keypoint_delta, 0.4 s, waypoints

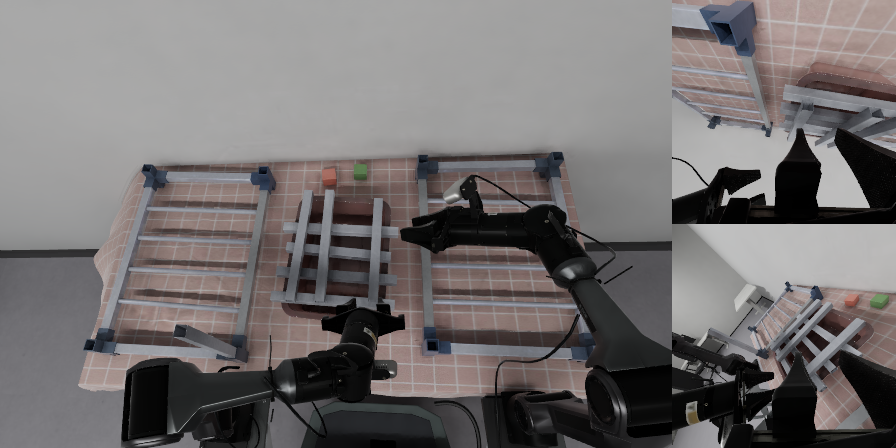R 81 683 304, -88 42 23, 46 60 65, 49. L -10 758 178, 10 78 62, -99 11 3, 44. Camera 941, -8 90 42, 100 9 0

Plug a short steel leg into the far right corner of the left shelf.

R500501499498496496501502501 L519517500493489509484504502
